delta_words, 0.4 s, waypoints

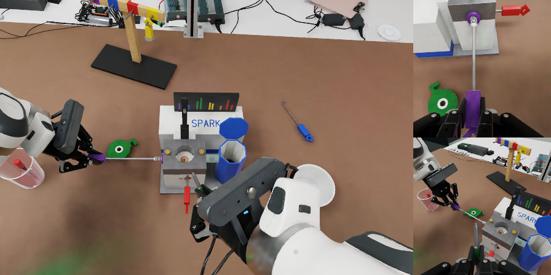R 28 509 172, -44 67 60, 80 0 60, 10. L -243 723 335, 60 80 1, -1 3 -100, 21. Camera 848, 6 87 49, 100 -7 0

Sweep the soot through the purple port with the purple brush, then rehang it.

R tipaway 0 close 10 L right 26 down 7 away 5 tipnear 1 ccw 1 close 20
